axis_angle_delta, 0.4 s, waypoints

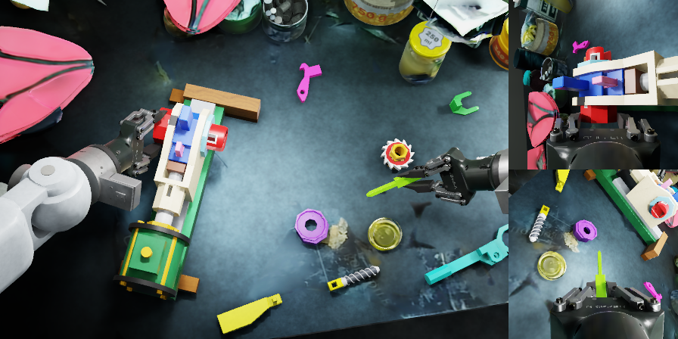R 381 -297 104, 31 63 -72, 81 21 54, 16. L 561 81 126, 50 -53 -69, -64 32 -70, 56. Camera 91 33 1278, 30 -7 -95, -23 -97 0

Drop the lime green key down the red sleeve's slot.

right position: 2.9 6.6 2.9; rotation: -0.28 -0.64 0.71 25.7; gripper: 0.0
left position: -0.1 -0.2 -0.1; rotation: 0.38 0.82 -0.42 0.3; gripper: 1.5
